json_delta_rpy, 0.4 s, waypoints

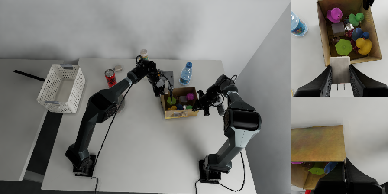R 286 -244 92, -8 43 -90, -99 -12 3, 3. L 367 -69 138, 5 -42 -91, -100 0 -5, 33. Camera -167 -8 939, 52 3 -85, 5 -100 -1

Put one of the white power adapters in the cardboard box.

{"right": {"position": {"x": -0.2, "y": -0.3, "z": 0.0}, "rotation": {"roll": 0.2, "pitch": 0.6, "yaw": 0.2}, "grip": 0.00}, "left": {"position": {"x": 7.6, "y": -3.7, "z": 9.7}, "rotation": {"roll": -1.7, "pitch": -2.0, "yaw": 0.8}, "grip": 0.00}}
